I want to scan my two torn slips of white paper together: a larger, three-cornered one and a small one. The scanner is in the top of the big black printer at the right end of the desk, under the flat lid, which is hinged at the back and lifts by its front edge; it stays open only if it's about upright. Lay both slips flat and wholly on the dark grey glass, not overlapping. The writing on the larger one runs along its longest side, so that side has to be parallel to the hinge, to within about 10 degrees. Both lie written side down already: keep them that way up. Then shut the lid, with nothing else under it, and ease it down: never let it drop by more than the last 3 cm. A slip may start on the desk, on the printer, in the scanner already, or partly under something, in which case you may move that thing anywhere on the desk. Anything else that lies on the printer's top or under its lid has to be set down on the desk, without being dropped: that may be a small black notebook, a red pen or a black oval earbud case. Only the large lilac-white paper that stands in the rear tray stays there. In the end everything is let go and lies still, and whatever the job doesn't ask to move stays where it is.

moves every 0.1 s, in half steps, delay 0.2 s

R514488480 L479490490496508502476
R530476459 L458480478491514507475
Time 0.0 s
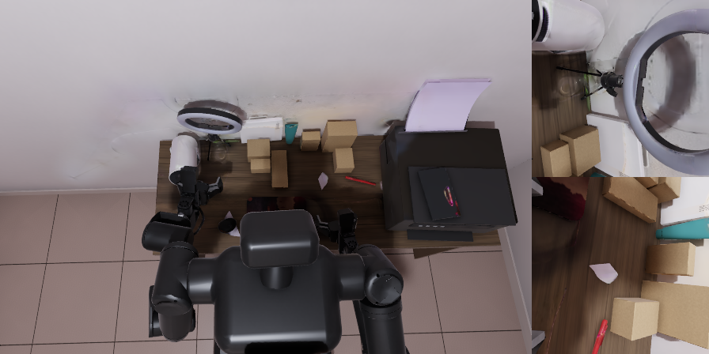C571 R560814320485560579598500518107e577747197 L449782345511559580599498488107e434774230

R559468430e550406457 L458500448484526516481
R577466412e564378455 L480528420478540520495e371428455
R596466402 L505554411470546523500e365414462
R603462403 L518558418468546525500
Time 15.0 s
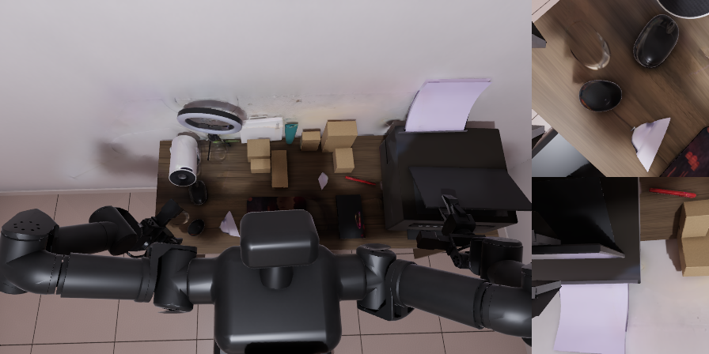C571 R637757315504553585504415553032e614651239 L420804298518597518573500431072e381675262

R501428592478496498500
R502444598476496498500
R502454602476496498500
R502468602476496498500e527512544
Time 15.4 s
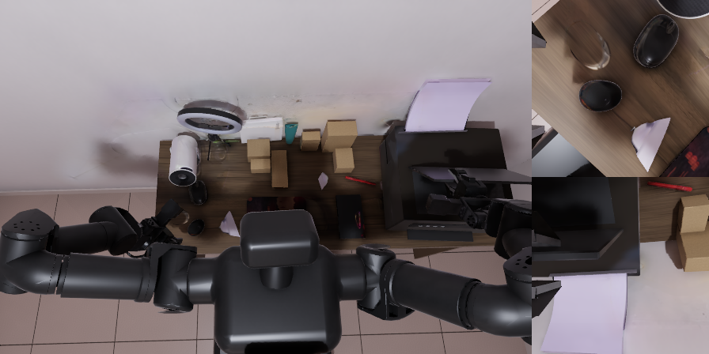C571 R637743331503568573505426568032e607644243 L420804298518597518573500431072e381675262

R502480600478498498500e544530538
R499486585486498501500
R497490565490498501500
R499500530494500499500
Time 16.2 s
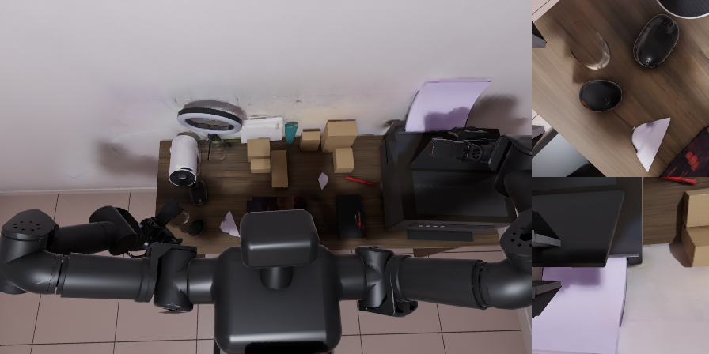C571 R639737356504582557503443582032e613647256 L420804298518597518573500431072e381675262

hold
hold
hold
hold
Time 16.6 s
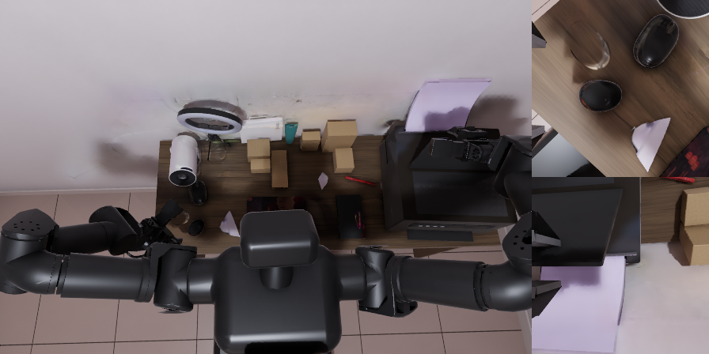C571 R638737356503582558503442582032e613647254 L420804298518597518573500431072e381675262

R496478484
R495456468
R475434448501508506500e461476430
R451428435499518514500e443470415
R413478457498526520500
R391534481496532522500
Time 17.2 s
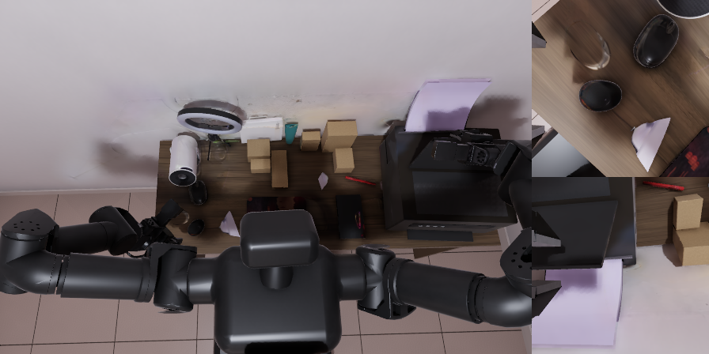C571 R634728348502582557509443582032e608644248 L420804298518597518573500431072e381675262

R381582496493532527500
R392596507491534529500
R399608512491538531500
R403610514491538531500e565540582
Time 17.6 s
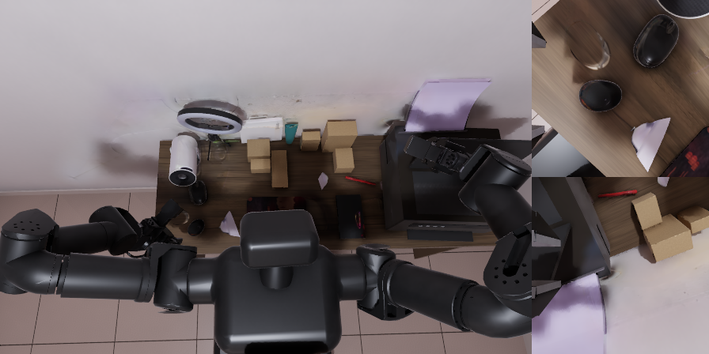C571 R614734346501583555539449576032e602640246 L420804298518597518573500431072e381675262

R407616512489538533500e585566586
R405614516492538535500
R411616515491538533500
R417618515491538533500e666806531
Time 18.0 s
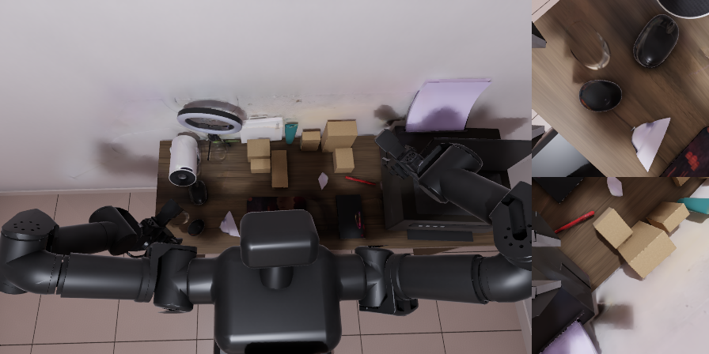C571 R596756349498586552570465562032e614651262 L420804298518597518573500431072e381675262

R411618515494538537500e622952496
R404620522498542538500e544902497
R388638522496542541500e485826512
R377652513494536539500e452736521
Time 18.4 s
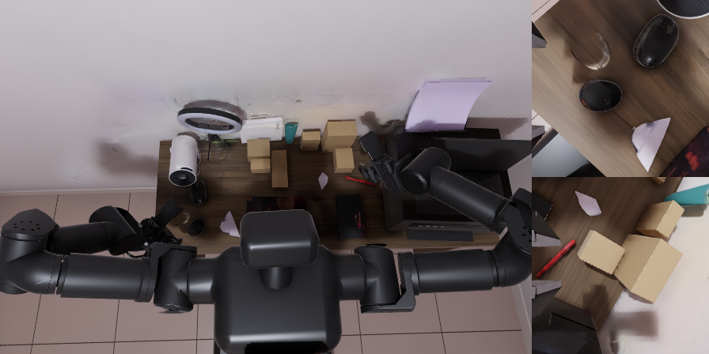C571 R584777351496587549588480543032e634692270 L420804298518597518573500431072e381675262

R393640499494518523500
R432622499497508506500
R436618488496502504500e460562520
R449608489e470538521
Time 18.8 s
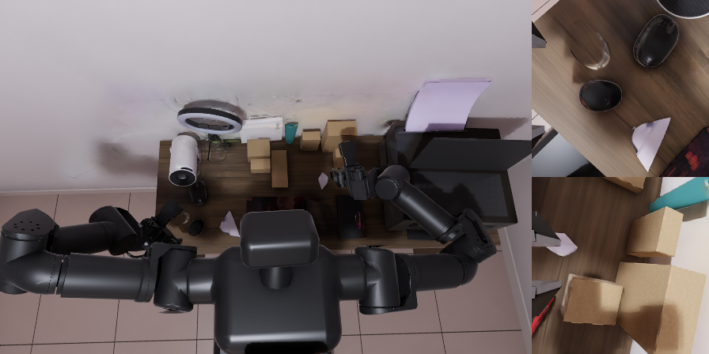C571 R565804354489586549597498525032e629736272 L420804298518597518573500431072e381675262

R469582489
R477560492
R494530499
R498514496e501496508
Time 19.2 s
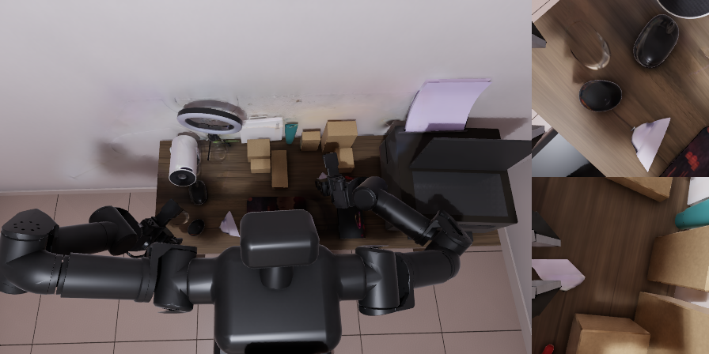C571 R556822353488586549597499524032e622746275 L420804298518597518573500431072e381675262

R502504500e503492508
R504502500
R504500502
hold
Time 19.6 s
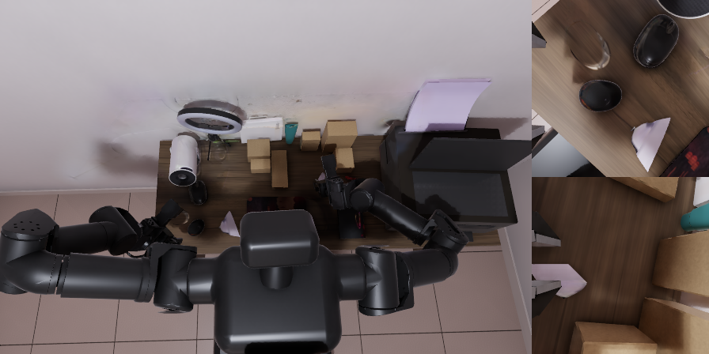C571 R555825352488587549597500524032e622747275 L420804298518597518573500431072e381675262

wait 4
R500506500
R502512502
R500514502
R498512500
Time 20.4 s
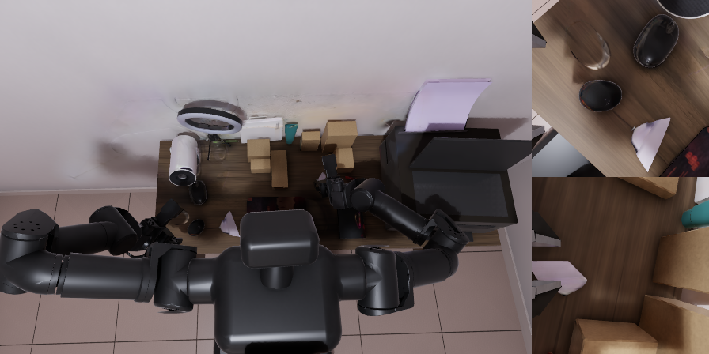C571 R556826352489587549597499524032e622747276 L420804298518597518573500431072e381675262

R498514500e501492512
R498514500e503490514
R502512500
R500512502
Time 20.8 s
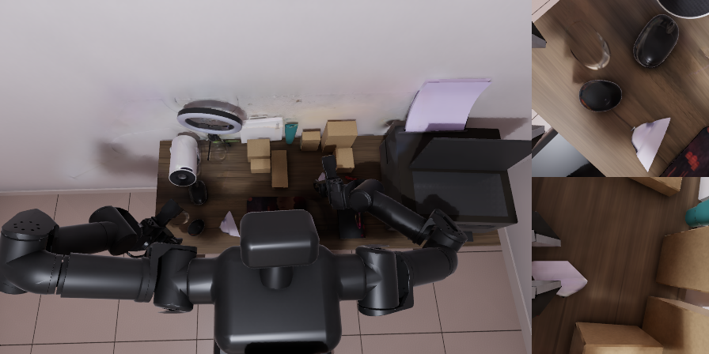C571 R556828353489587549597500524032e621747276 L420804298518597518573500431072e381675262

R498510502
R496510502
R496512502
R498508502
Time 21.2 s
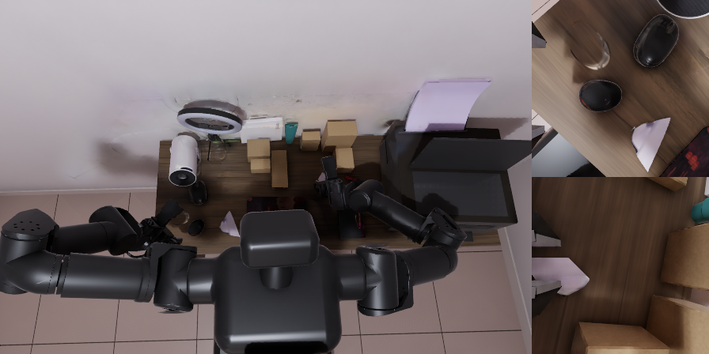C571 R556831353489587548597499524032e621746277 L420804298518597518573500431072e381675262

R496508502
R496510502e497498510
R496508500e499496510
R500500500
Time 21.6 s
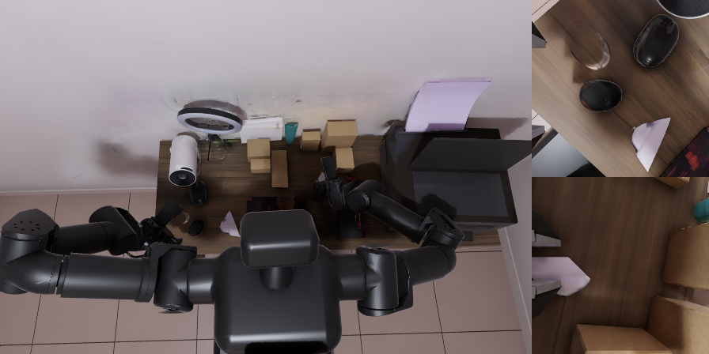C571 R556832354489586549597499524032e620747278 L420804298518597518573500431072e381675262

R500500500
hold
hold
hold
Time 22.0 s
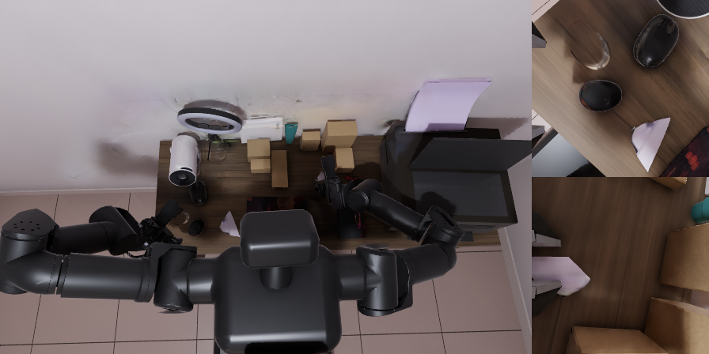C571 R556832354488587549597500524032e620746279 L420804298518597518573500431072e381675262

R498502498502500500467
R498502498502500500467
R500502496500500500478
R506506495498500500490
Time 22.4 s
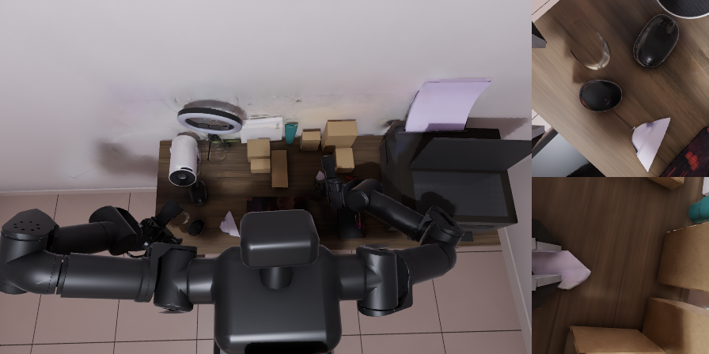C571 R555832355488586550597500524016e620747279 L420804298518597518573500431072e381675262

R506506495498500498490
R506506495500500498490
R506506495
R506506495
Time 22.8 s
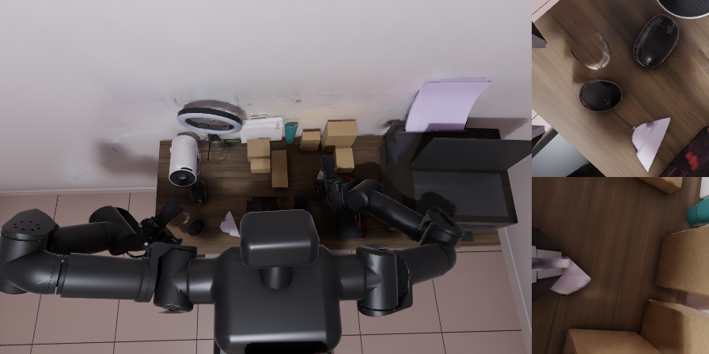C571 R555831355488586550597500524010e620747279 L420804298518597518573500431072e381675262

R506506495
R506506495
R506484495
R506464495
R500454502
